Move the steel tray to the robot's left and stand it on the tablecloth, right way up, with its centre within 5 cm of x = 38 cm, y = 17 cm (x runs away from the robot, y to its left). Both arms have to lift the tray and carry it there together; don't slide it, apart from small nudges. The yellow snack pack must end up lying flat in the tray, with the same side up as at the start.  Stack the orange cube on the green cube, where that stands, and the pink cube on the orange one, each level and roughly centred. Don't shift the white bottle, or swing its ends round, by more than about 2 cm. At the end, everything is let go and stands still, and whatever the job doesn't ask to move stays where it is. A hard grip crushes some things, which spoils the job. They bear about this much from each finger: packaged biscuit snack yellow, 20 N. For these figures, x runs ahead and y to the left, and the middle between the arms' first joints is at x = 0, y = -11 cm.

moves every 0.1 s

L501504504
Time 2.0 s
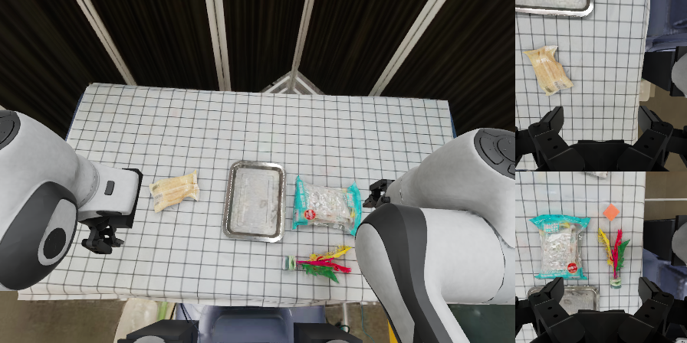C568 R564647281498600496494496400085e561559165 L437646283500600496498496400085e436559168

L502509507
L505522518500497500500
L508536528500495500500
L512554540499491500500
L516567548498488500500
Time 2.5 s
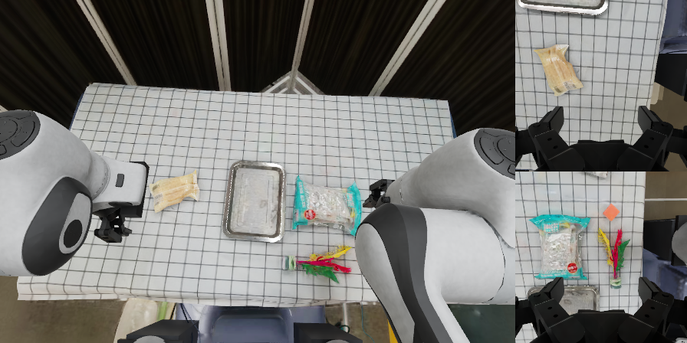C568 R564647281498600496494496400085e561559165 L438653291499600501502501400085e436556176

L519574554497486499500
L521577556497484499500
L521576558497484498500
L520574560497483498500
L519574559498484498500
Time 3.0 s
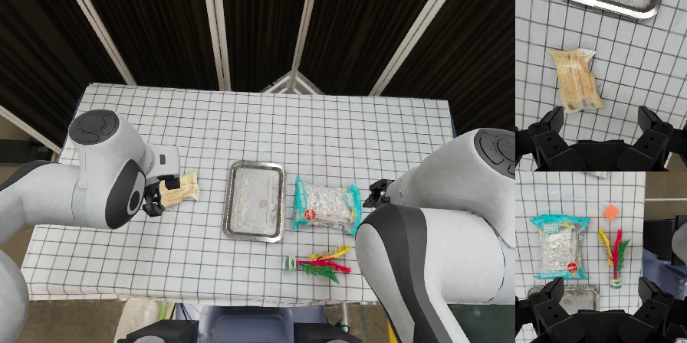C568 R564647281498600496494496400085e561559165 L444678309499600501519501402085e438552209

L517575557498484498500
L514573547499487499500
L511569537499489499500
L507555524499493500500
L505540515499496501500
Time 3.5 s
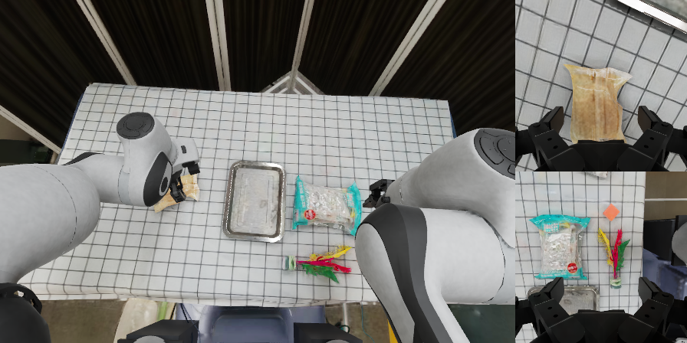C568 R564647281498600496494496400085e561559165 L449702323501600500532500405085e439559238

L503523509
L502510506
L501503505
L500501503
L499502502
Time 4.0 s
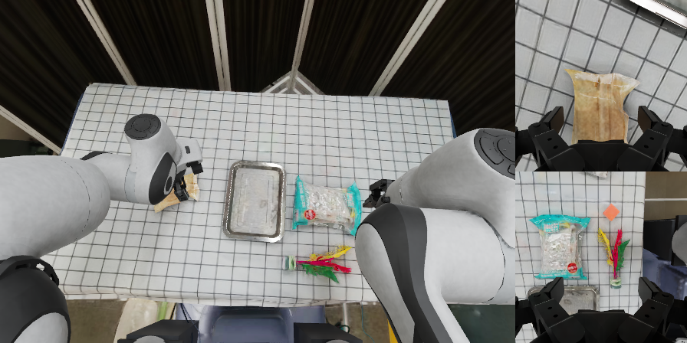C568 R564647281498600496494496400085e561559165 L449705324500600500533500406085e440562242

L500502501
L500503501
L500503501
L500503501
L500502501
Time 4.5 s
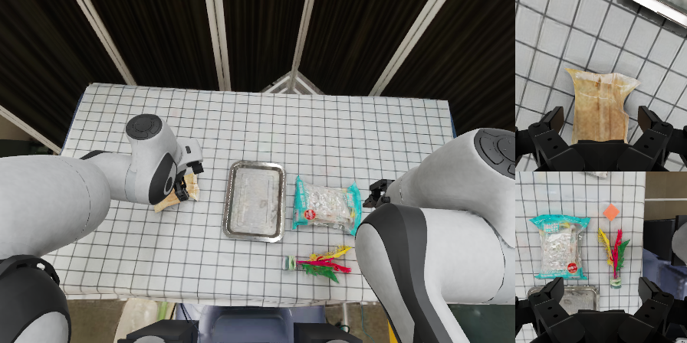C568 R564647281498600496494496400085e561559165 L449706325500600500534500406085e440562243

L500502501
hold
hold
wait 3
L500505502
L499511505
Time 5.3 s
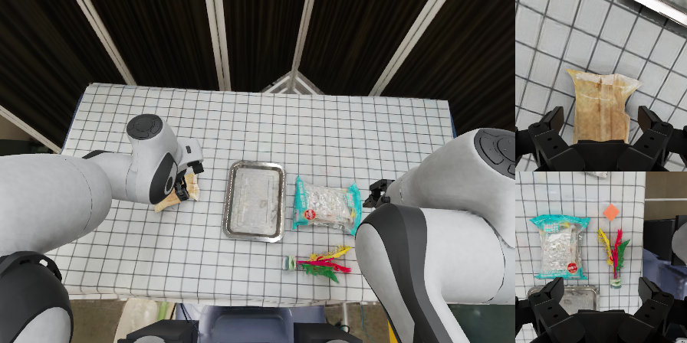C568 R564647281498600496494496400085e561559165 L449706325500600500534500406085e440563244

L499522505
L499531504500501500500
L499531502
L499528501
L499517499
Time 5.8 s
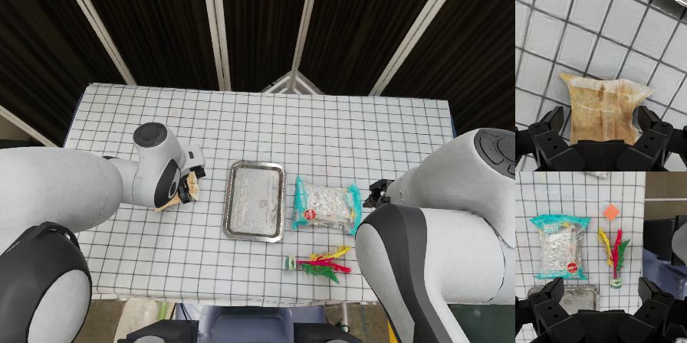C568 R564647281498600496494496400085e561559165 L449716325500600500533500406085e440567250

L499507497
L499500497
L499496498
L499496498
L498496498
L498496498
L498496498
L499496498
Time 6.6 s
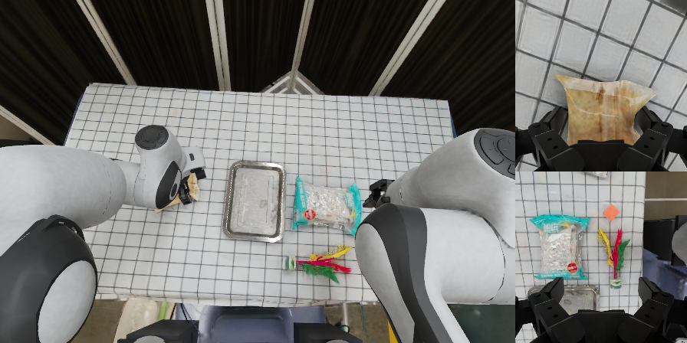C568 R564647281498600496494496400085e561559165 L449718325500600500533500406085e440568252

L499496498
L500496498
L500496498
L500496498
L499497497
L499498497
L499499497
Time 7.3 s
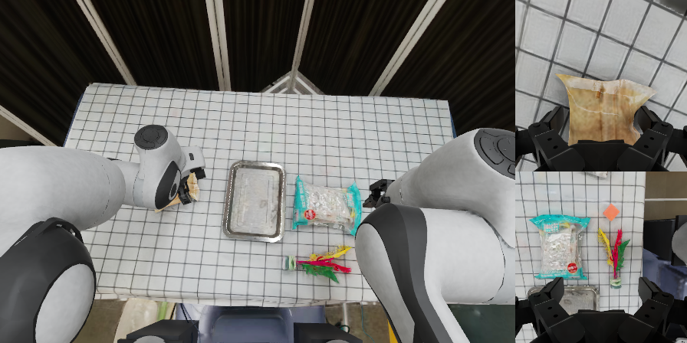C568 R564647281498600496494496400085e561559165 L449717325500600500533501406085e440567251

L500500497
hold
hold
hold
hold
hold
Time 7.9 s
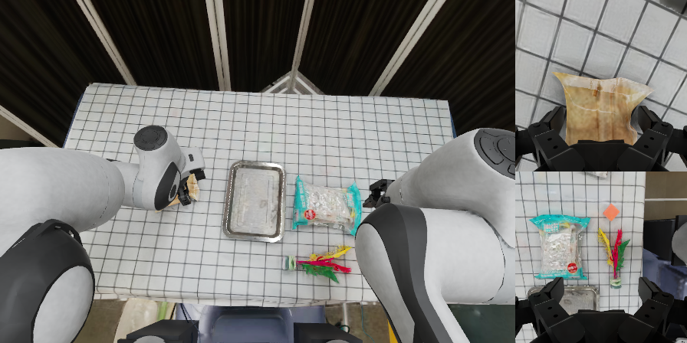C568 R564647281498600496494496400085e561559165 L449717324500600500533500406085e440567251

L500500501500500500480
L500500501500500500480
L500500501500500500483
hold
hold
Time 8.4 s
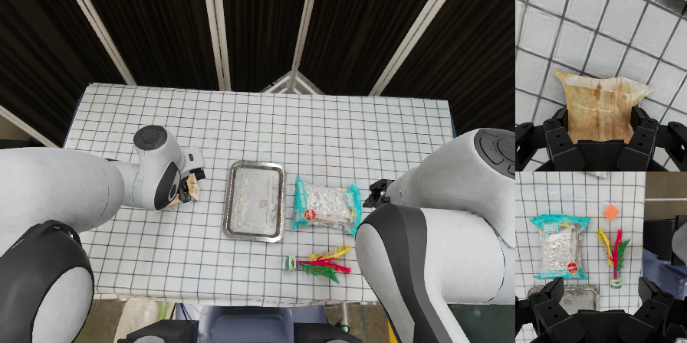C568 R564647281498600496494496400085e561559165 L449716325500600500533501406065e440566250

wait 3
L500496500
L500492500
L503478500499499499500
L505465500499498499500
L517456500500491499500
L530451501500484499500
L550461499500473499500
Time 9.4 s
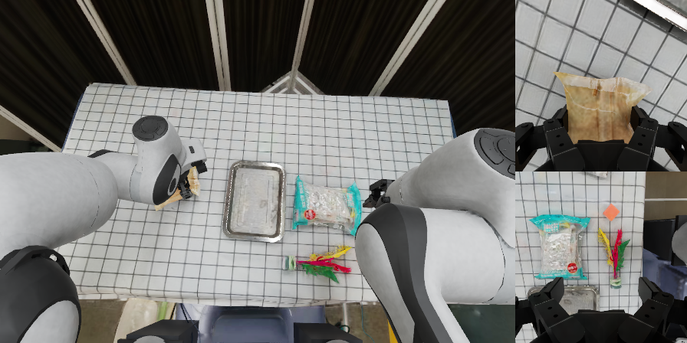C568 R564647281498600496494496400085e561559165 L452706325499600500542500409065e441563244

L566473497500465499500
L576485496500458498500
L578494497500454498500
L577498499499452498500
L574499502499451498500
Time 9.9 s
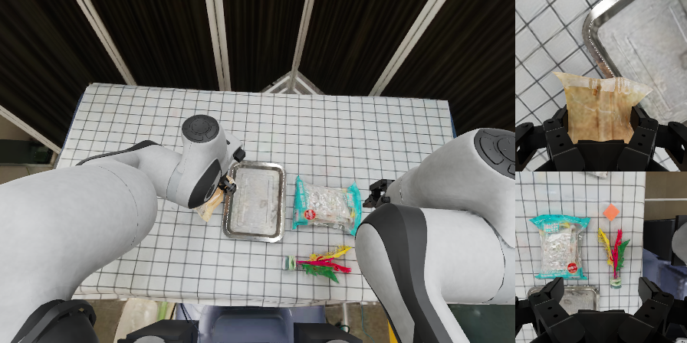C568 R564647281498600496494496400085e561559165 L479700321498600501582502443065e449561239

L573503505499453498500
L572507507499456498500
L561518507498465498500
L550527508498473498500
L531530509498484498500
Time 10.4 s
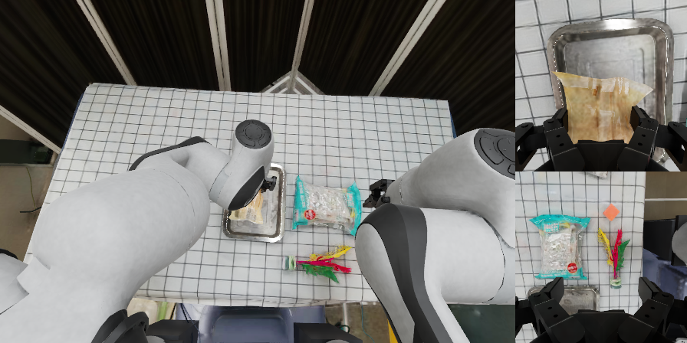C568 R564647281498600496494496400085e561559165 L503702320498600502599502486065e458564241

L517529510498490498500
L508521511499495498500
L505513510499496497500
L505507509500497497500
L507503508500497497500
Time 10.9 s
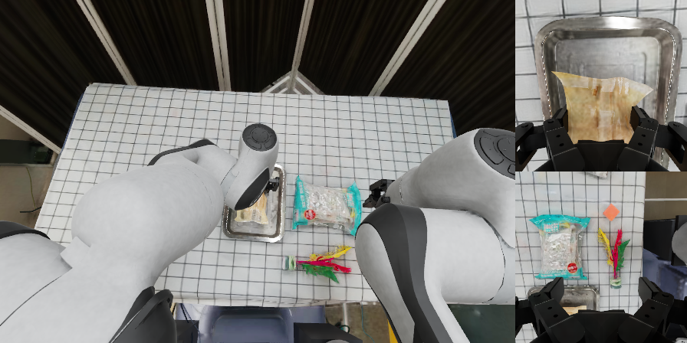C568 R564647281498600496494496400085e561559165 L504707321498600500600502491065e461568245

L507503507500498497500
L507503506500498497500
L506504506
L504505504
L503504502
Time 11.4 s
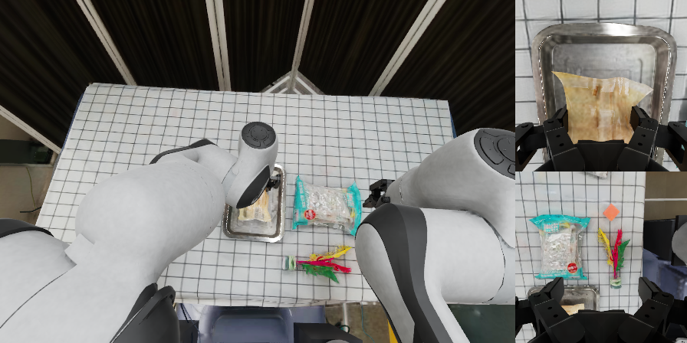C568 R564647281498600496494496400085e561559165 L505708322500600501600500494065e462568246

L501503501
hold
hold
L500498499
L500498499
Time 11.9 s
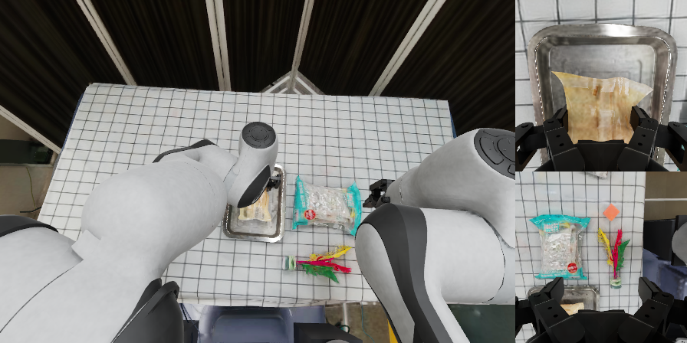C568 R564647281498600496494496400085e561559165 L506709323500600500600500493065e462569247

L500498499
L500498499
L500498499
L500498499
L500498499
L500498499
L500498499
L500498499
L500498499
L499498499
L499498499
L499502499
L499506498
L499514498
L499521498499499500500
L499524498
L500526499
L500522500
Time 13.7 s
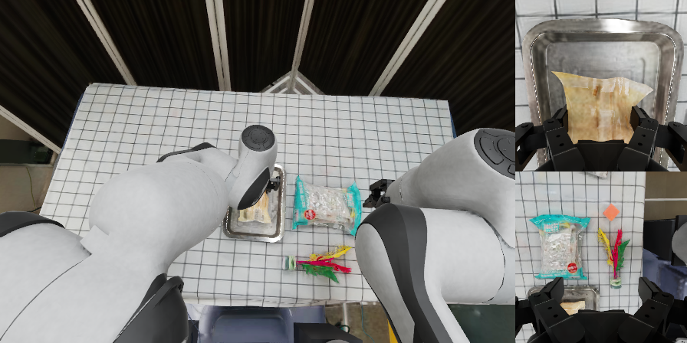C568 R564647281498600496494496400085e561559165 L505712322500600500600500493065e463570248

L501517501
L501512502
L501509503
L501508503500500500520
L501508503500500500520
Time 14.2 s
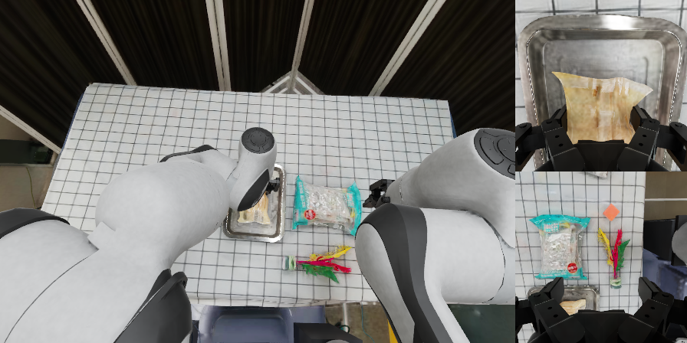C568 R564647281498600496494496400085e561559165 L505713322500600500600500493074e463571249

L501508503500500500518
L501507502
R497504503500498500460 L501498502
R493509506500496500460 L501489502
R483521515500487500460 L497470500
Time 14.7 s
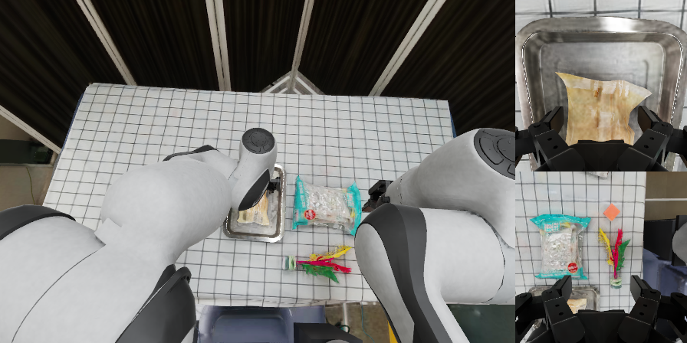C568 R563647281498600497496497400061e561559166 L506714323500600500600500493085e463571249

R473534523500478500473 L492455498
R463550531500466500488 L472453490499500501460
R458560536499457499500 L453456483499500501460
R457563537498451499500 L436471477499500501460
R459562537498449499500 L427486471499500501475
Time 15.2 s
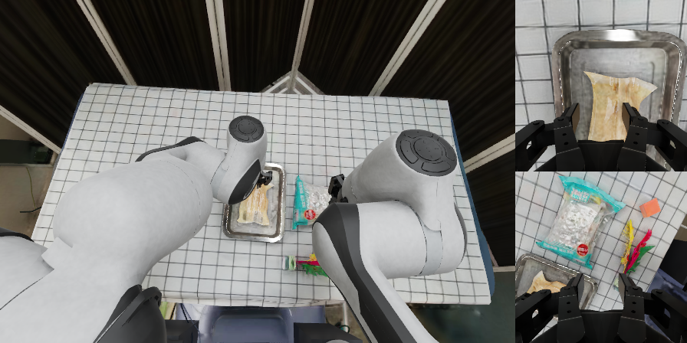C568 R550661291499600500540500408041e564554181 L497705323500600500600500493046e459566244

R462559537498448498500 L441500472499500501491
R465555538499448498500 L461508477
R465554540499448498500 L481505482
R465555541499448499500 L493500487
R464563541499449499500 L497496491
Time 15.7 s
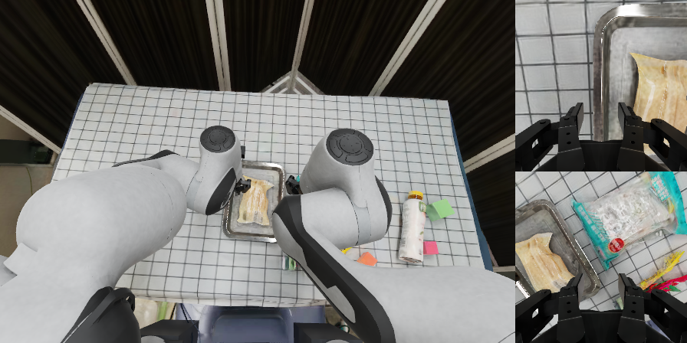C568 R536679302499600501587501451041e560552206 L485708319499600499600501493041e454564243

R464570541500450499500 L498494493
R471574535499461499500 L498494493
R477575529499472499500 L498494493
R485561520499484499500 L498494493
R491547514499491499500 L498494494
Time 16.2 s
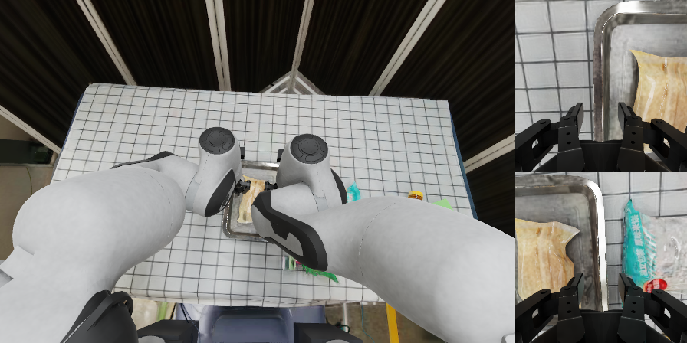C568 R527702311499600500599501488041e552558231 L485707318499600499600501493041e454563242

R494528509499495499500 L499495496
R496513507500496499500 L499497499
R497505506501497499500
R497502505501497500500 L500502501
R498503503501497500500 L500503501
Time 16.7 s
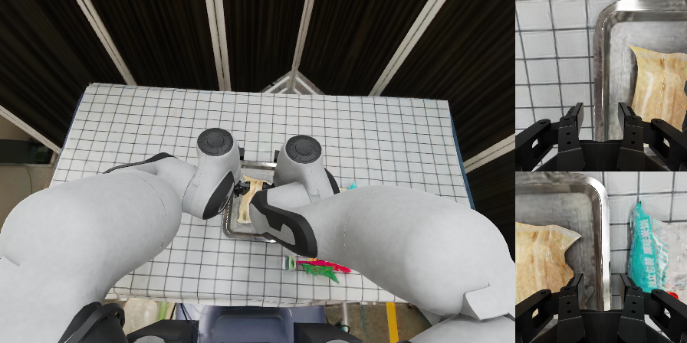C568 R526706313500600499599500490041e551561236 L484706317500600500600500493041e453562240

R499504502501497499500 L500503501
R499504502 L500503502
R499504501 L500502502
R499504501 L500502502
R500504501 L500502502
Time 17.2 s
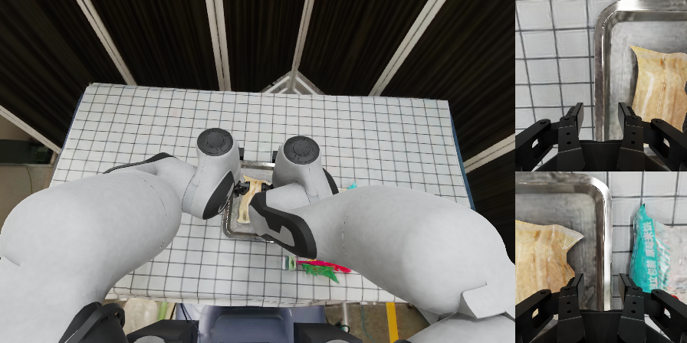C568 R526706313500600500600500493041e550561237 L484706317500600500600500493041e453562240

R501503501 L500502502
R501502501 L500502502
L501502502
L501502501
R501498501 L501502501
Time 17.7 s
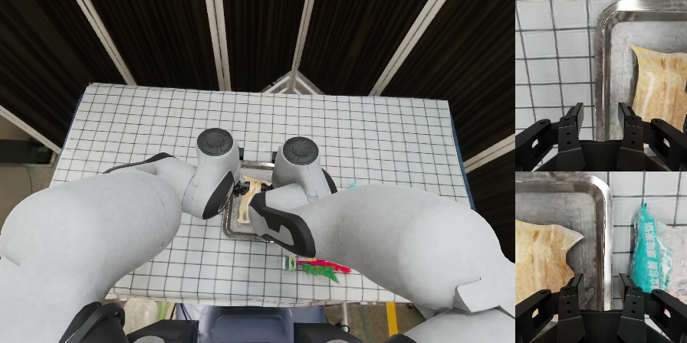C568 R526707314500600500600500493041e550561237 L484706317500600500600500493041e453562240

L501502502
L501502502
L501501502
hold
hold
